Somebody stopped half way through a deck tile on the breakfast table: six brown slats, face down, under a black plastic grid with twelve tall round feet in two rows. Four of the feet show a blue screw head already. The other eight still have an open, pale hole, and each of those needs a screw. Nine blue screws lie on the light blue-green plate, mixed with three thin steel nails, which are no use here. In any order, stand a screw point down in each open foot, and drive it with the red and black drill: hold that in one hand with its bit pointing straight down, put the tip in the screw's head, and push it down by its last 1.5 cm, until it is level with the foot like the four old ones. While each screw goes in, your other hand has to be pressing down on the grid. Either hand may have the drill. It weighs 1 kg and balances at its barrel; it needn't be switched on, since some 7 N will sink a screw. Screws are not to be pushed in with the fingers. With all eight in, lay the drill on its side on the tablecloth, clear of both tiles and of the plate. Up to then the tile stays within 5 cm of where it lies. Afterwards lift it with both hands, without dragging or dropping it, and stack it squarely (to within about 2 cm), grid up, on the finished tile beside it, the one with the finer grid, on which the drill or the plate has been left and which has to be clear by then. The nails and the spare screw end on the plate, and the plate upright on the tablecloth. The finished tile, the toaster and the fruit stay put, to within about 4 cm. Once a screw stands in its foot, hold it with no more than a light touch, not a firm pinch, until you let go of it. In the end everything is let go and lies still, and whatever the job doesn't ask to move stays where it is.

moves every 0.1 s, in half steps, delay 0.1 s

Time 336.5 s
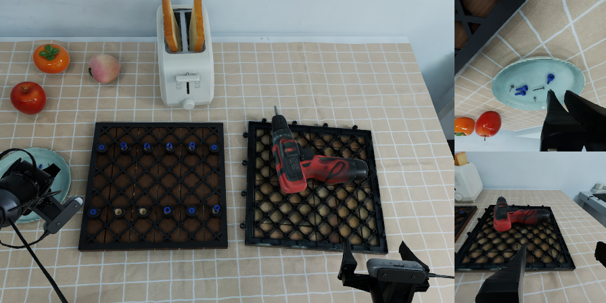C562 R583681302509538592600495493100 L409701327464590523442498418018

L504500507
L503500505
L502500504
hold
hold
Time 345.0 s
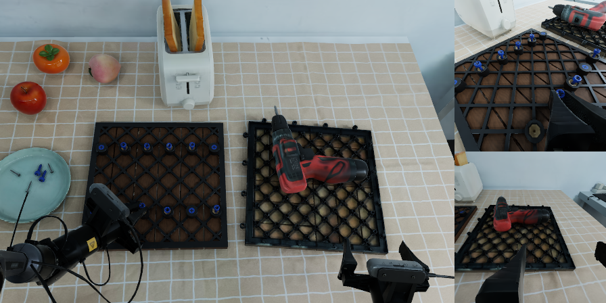C562 R583681302509538592600495493100 L468702324557552564574502433011

L497516490494500501514
L497516490
L497514490496500502496
L496508493496500502495
L498504496
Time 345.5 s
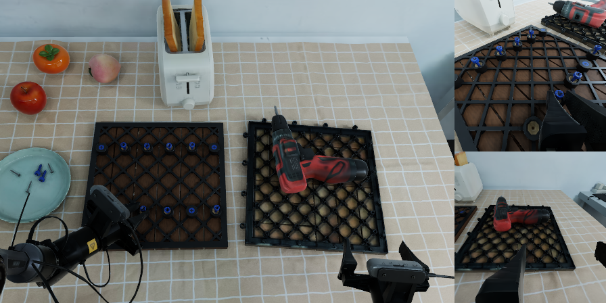C562 R583681302509538592600495493100 L468704323556554563574501433018

hold
hold
hold
hold
hold
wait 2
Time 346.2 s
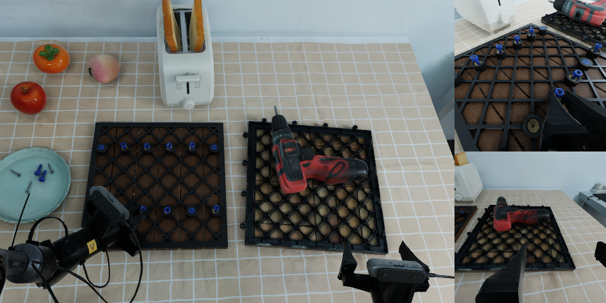C562 R583681302509538592600495493100 L468704323556554563574501433018

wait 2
L500488500
L499480498
L489460497499498498500
L480446497499494498500
L454454502498486501500
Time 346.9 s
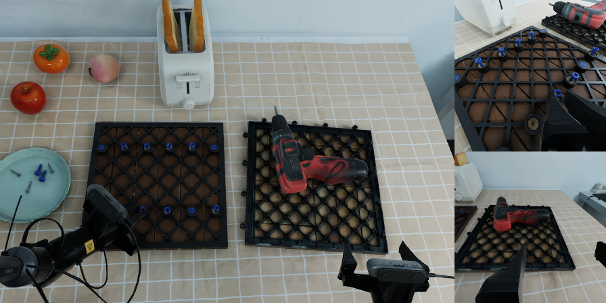C562 R583681302509538592600495493100 L466700322555554563575501434018

L432470509499478503500
L399490520497466504500
L378504522495460503500
L363512524494456501500
L357514525496454500500
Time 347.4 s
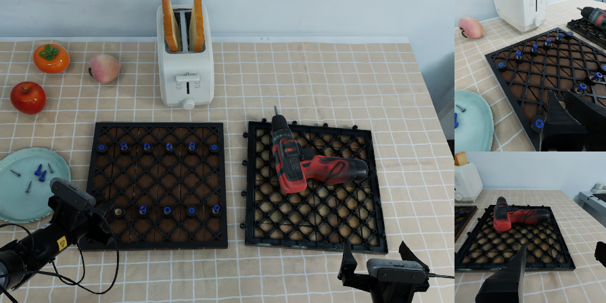C562 R583681302509538592600495493100 L448696326540556572587501450018

L358514526496456500500
L357514529498458501500
L368510532498466501500
L376510530501470502500
L404514524501478502500
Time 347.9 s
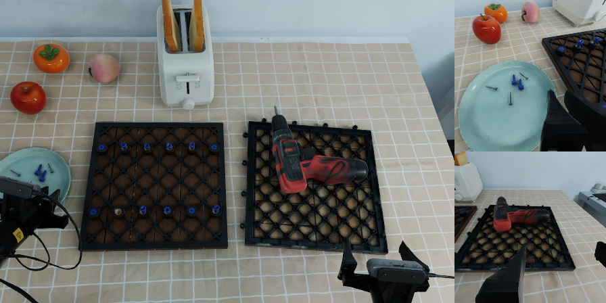C562 R583681302509538592600495493100 L419699330516559579598501480018

L430520517501484502500
L462520514503492501500
L482518512
L492508511
L494502510
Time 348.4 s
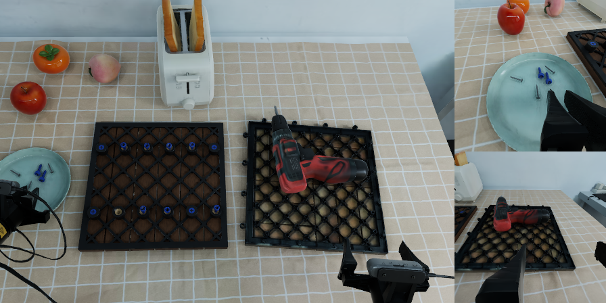C562 R583681302509538592600495493100 L408704332509560579599501488018

L496496509
L496496509
L498496508
L498496508
L497494506
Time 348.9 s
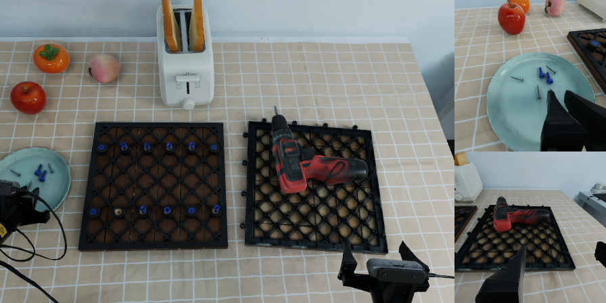C562 R583681302509538592600495493100 L408704332509560580599501488018

L498496505
hold
hold
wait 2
L502504504500500500505
L502506508500500500505
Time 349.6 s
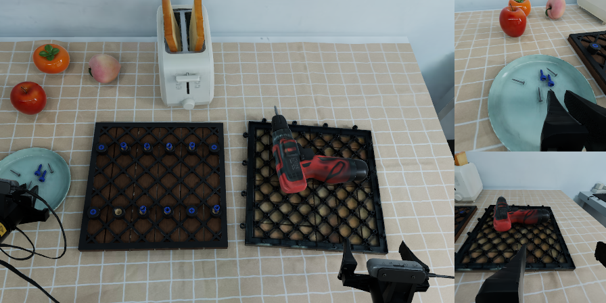C562 R583681302509538592600495493100 L407704333509559581599501489019

L503514519
L506520528500498500500
L508526536
L508530541500494500500
L508526536
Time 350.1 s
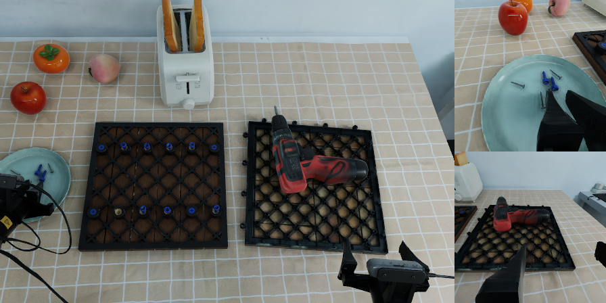C562 R583681302509538592600495493100 L407708338507559580600501490022

L507522530501494502500
L505512518
L503506510
L503502505
L504500503
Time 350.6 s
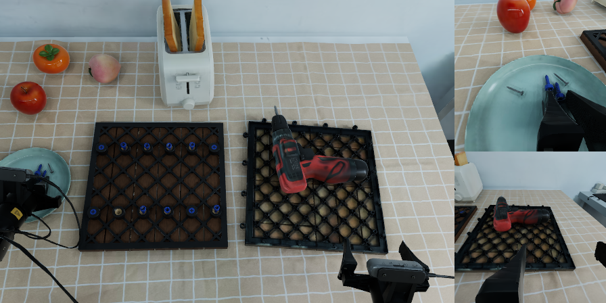C562 R583681302509538592600495493100 L408712342504559581600501494022

L505500502500502500495
L504500500500502500495
L503500501500500500495
L503500501500500500495
L502500499500500500495
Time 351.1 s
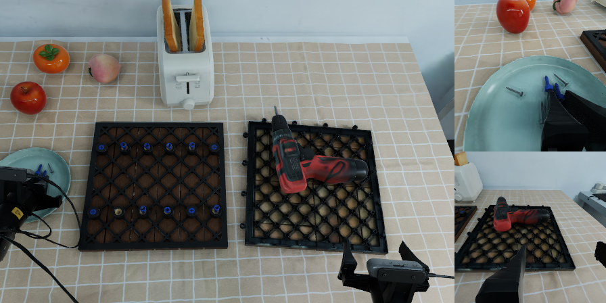C562 R583681302509538592600495493100 L408712343504559581600501494017

L500500500500500500495
L500500500500500500495
L499500498500500500495
L499500498500500500495
L500500500500500500495
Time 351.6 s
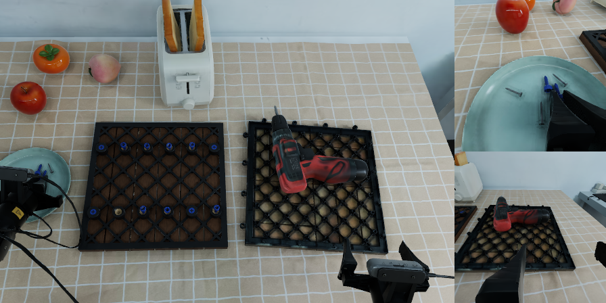C562 R583681302509538592600495493100 L409712343504559581600501493011

L498488496499500498495
L499478494499500498507
L500454487498498496500
L501436481496496497500
L511444474491488491500
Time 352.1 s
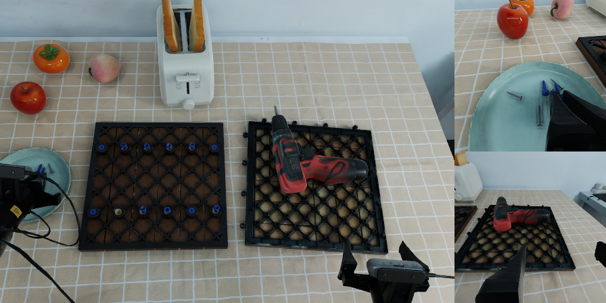C562 R583681302509538592600495493100 L409705343505557582600501494011

L521462471485480485500
L536482469481468474500
L547490468480460467500
L548494467478454459500
L550494466478450455500
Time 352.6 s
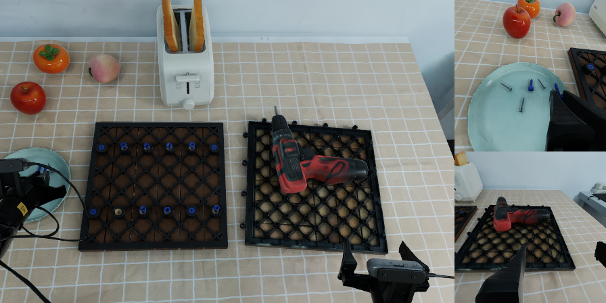C562 R583681302509538592600495493100 L415699339500564577599488510011

L550494466476448451500
L551492468477446449500
L550490471476442447500
L552486474477442444500
L554486473473440442500
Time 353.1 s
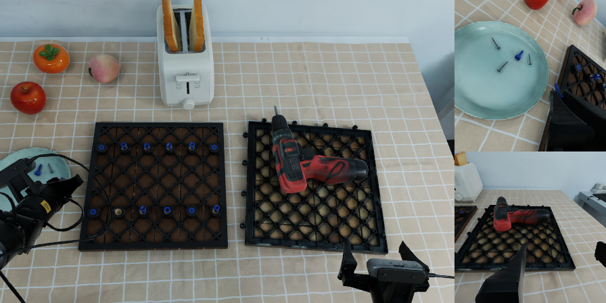C562 R583681302509538592600495493100 L427698333498575566580461546011

L556486472471440438500
L557486472469440437500
L559486471465438435500
L561486470460436433500
L563486469457436432500
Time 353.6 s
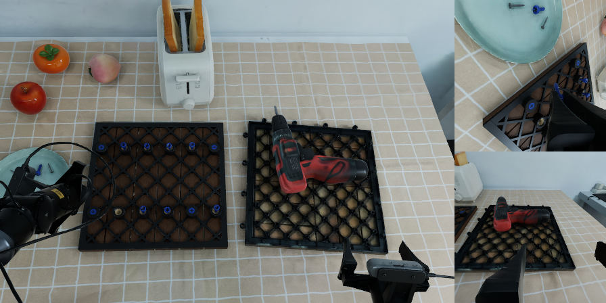C562 R583681302509538592600495493100 L438695329507586550533450580011

L564486468452436432500
L566488467447438431500
L562492467446442434500
L556492470446446438500
L544506476456458451500
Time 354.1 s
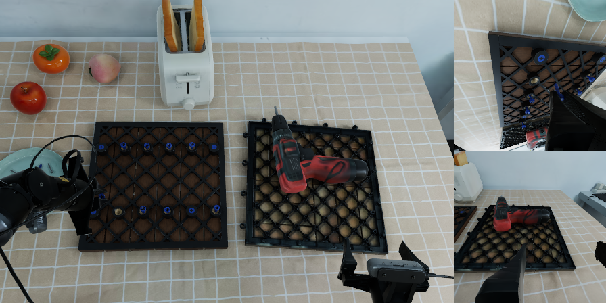C562 R583681302509538592600495493100 L451692324531590531475476594011

L533518480465470464500
L519528485478484480500
L510530490487494489500
L505522488491498496500
L503514489494500497500
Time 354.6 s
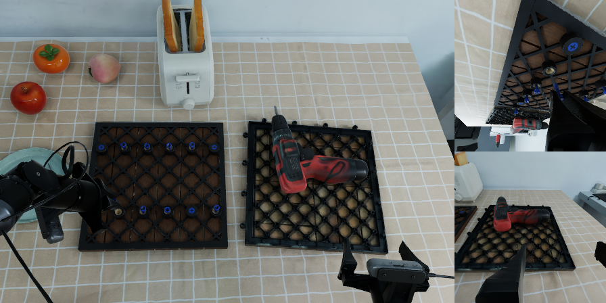C562 R583681302509538592600495493100 L456695323543588522457498590011

L502506490
L502506490
L501506488
L501506488
L500504491
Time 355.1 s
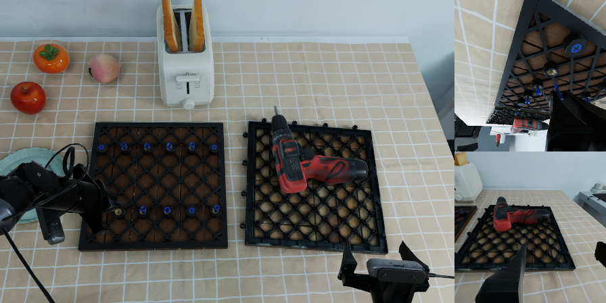C562 R583681302509538592600495493100 L456696323543588522457499590011

L500502496
hold
hold
hold
hold
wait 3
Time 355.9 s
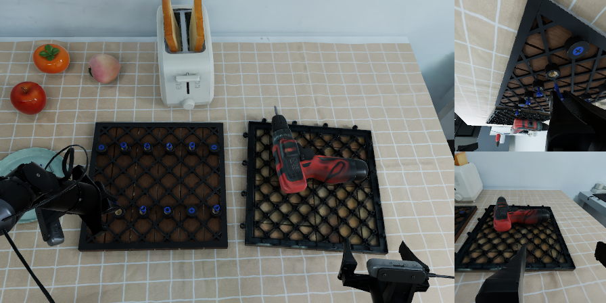C562 R583681302509538592600495493100 L455696322543588521457500590011

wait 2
L500506500501500502509
L500510500
L500518500
L498520501
L497522504
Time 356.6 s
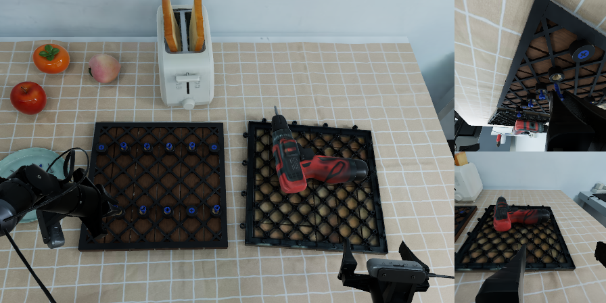C562 R583681302509538592600495493100 L456698321544588519457502590011

L497522506
L498520508
L498520508
L498514505
L499510503
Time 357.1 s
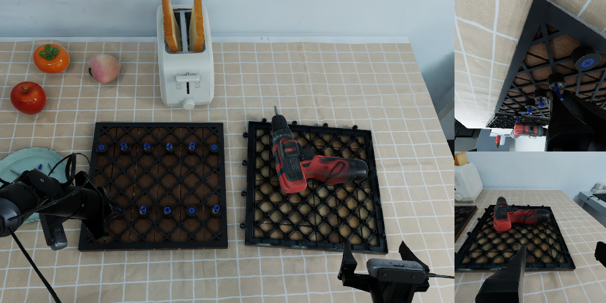C562 R583681302509538592600495493100 L455702322544588521457500590012

L500506500
L497506499
L497506499500500500514
L497506499
L498502501501500502496
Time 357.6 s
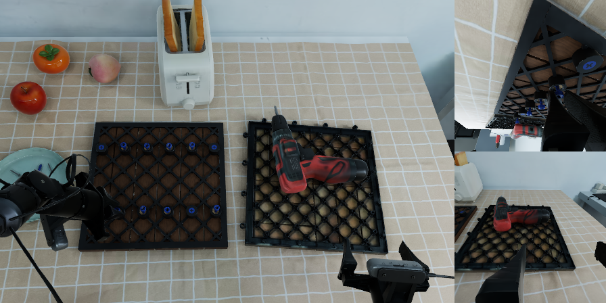C562 R583681302509538592600495493100 L456703321544588521457500590020

L499498503501500502495
L499498503
L499498503
L497498504
hold
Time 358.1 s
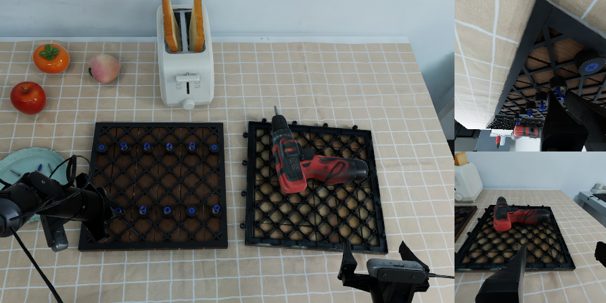C562 R583681302509538592600495493100 L456703321544588520457501590018

hold
hold
L499498503
L500498504
L502498504
L501498502
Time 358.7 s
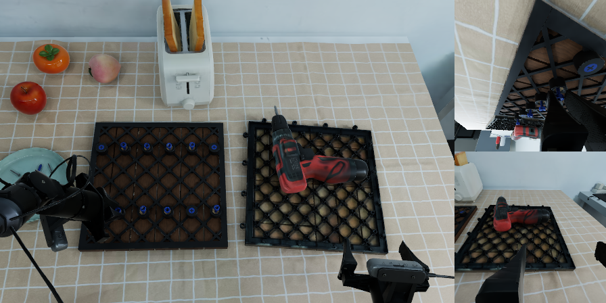C562 R583681302509538592600495493100 L455703321543588520457500590018

hold
hold
R499502503487498498500 L500488500
R498502505477496494500 L499478498
R494500514459492488481 L496456497503502501500
R493500520449488482481 L495438491504506503500
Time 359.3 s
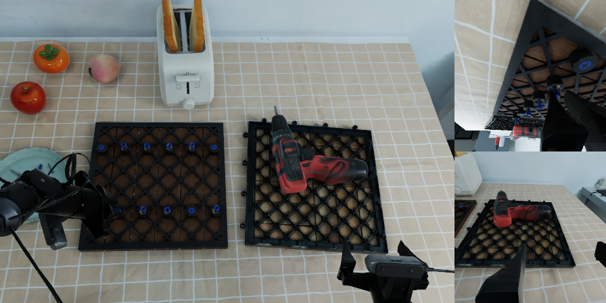C562 R582682303508546589600493495095 L455702322542588521456499590018

R490500528447482476490 L493446488512518514500
R487502532447476474500 L492460486520530525500
R485504535450472475500 L490482485532546539500
R483506536455470479500 L489494488543558550500
R483506536460470481500 L487504489548568556500
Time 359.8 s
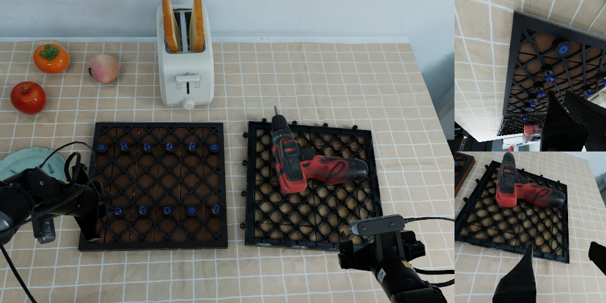C562 R580682309506573568596478515081 L454693320533590526475482595018

R485504535463470481500 L487506489549572558500
R484504534466470484500 L485506490548574556500
R482504535469470485500 L486504491547574554500
R482504535471468488500 L486502491545574551500
R482504535474468489500 L489502492544572549500
